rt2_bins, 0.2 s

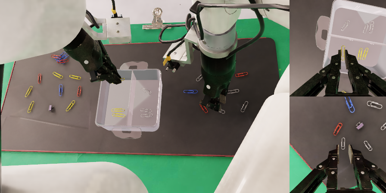R 374 -209 39, -1 0 -100, 87 -49 -1, 19. L 427 22 71, -1 -25 -97, -99 -16 5, 7. Camera 4 -205 865, 42 18 -89, 5 -98 -17

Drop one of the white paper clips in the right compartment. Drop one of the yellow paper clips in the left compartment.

0 128 128 126 128 128 128 205 129 128 125 128 128 128 255
